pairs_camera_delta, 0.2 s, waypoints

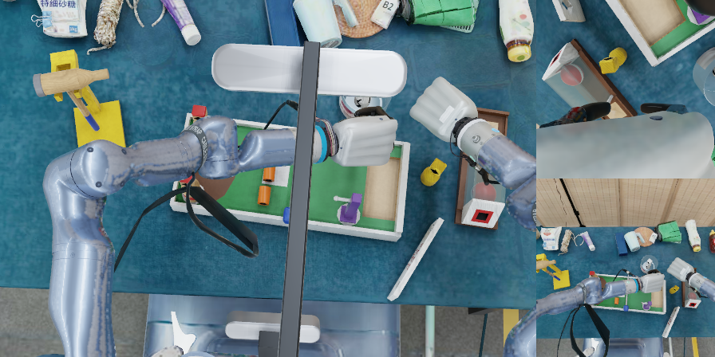R 308 -88 1177, 23 31 92, -67 -64 38, 36, tips -7 93 119, -23 121 145, -25 79 89, -39 79 74, -58 82 68. L 163 -80 1155, 5 -13 99, 99 13 -4, 39, tips 4 92 125, 24 124 145, 24 77 86, 39 75 74, 56 75 66. Camera 1244, 0 -28 -96

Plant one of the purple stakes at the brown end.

R: position x=+0 y=+0 z=+0 rotation rx=+0.0 ry=+0.0 rz=+0.1 grip=+6 index index_x=+0 index_y=+0 index_z=+0 | L: position x=+3 y=-1 z=+6 rotation rx=+0.5 ry=+0.2 rz=+0.4 grip=-39 thumb thumb_x=-2 thumb_y=+7 thumb_z=-9 index index_x=+0 index_y=-13 index_z=-4
